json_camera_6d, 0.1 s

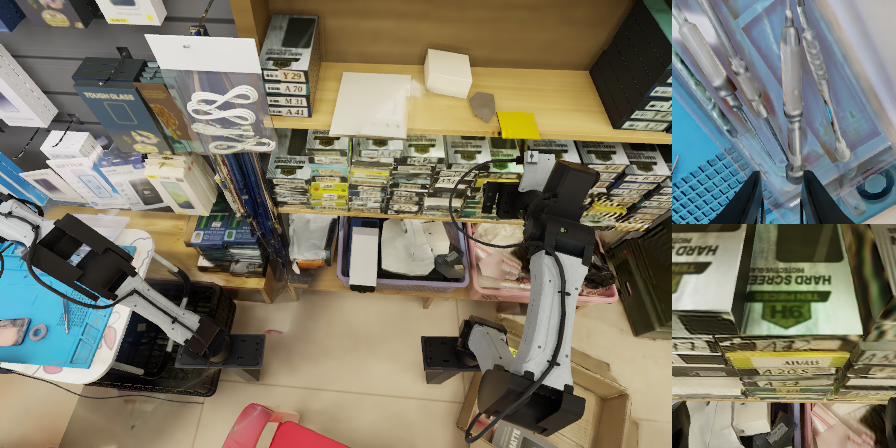R 368 -75 762, 4 -41 91, 100 2 -4, 98. L -656 79 895, -10 38 92, 60 -72 36, 21. Camera 874, -1 -52 -86
{"right": {"position": [0.368, -0.075, 0.762], "rotation": [0.000, -0.910, -0.414, 0.999, 0.018, -0.040], "gripper": 0.098}, "left": {"position": [-0.656, 0.079, 0.895], "rotation": [-0.797, -0.584, 0.152, 0.595, -0.719, 0.359], "gripper": 0.021}}

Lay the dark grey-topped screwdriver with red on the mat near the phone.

{"right": {"position": [0.368, -0.075, 0.762], "rotation": [0.000, -0.910, -0.414, 0.999, 0.018, -0.040], "gripper": 0.098}, "left": {"position": [-0.665, 0.070, 0.899], "rotation": [-0.810, -0.577, 0.104, 0.565, -0.719, 0.406], "gripper": 0.021}}
